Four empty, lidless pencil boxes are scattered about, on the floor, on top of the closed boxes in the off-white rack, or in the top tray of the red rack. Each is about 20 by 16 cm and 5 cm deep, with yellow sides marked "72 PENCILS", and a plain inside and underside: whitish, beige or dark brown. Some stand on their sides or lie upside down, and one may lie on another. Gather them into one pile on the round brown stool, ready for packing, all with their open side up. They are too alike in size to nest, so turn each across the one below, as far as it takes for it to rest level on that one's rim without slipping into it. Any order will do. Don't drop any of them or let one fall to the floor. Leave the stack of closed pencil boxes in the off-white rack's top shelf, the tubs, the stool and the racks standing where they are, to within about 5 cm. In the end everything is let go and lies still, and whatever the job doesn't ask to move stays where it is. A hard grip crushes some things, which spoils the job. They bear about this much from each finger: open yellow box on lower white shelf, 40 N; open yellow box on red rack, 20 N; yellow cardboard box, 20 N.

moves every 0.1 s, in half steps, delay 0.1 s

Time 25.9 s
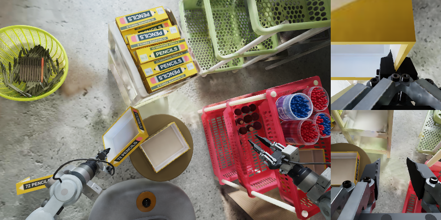C572 R637657248463570561584497554033e690606114 L513739236542582538438557446002e425658136

L538446520524528518500
L543448522524528516500
L544452519524528516500
L545454523524528518500
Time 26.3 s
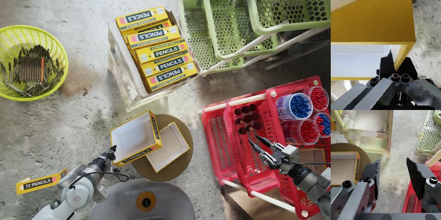C572 R637657248463570561584497554033e690606114 L520729240539581544422554469002e426660141

L548458519524528518500
L550458521524528518500
L552464517524528518500
L552466519524528518500
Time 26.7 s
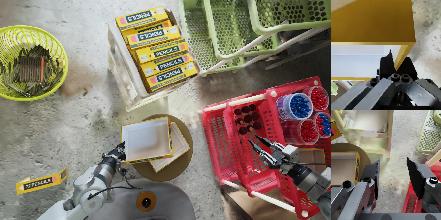C572 R637657248463570561584497554033e690606114 L528721244537579550411545494002e430665148

L552470517522528518500
L552470519522528518500
L552474517524528518500
L554476514524528520500
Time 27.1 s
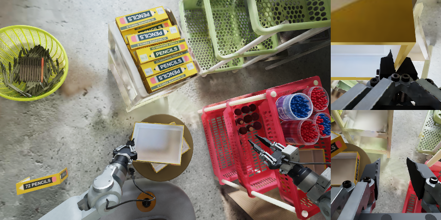C572 R637657248463570561584497554033e690606114 L537715248536575555407532518002e434670156

L553480510522526520500e516500557
L554482512522526520500e513490561
L548488513522526522500
L549492511522528522500
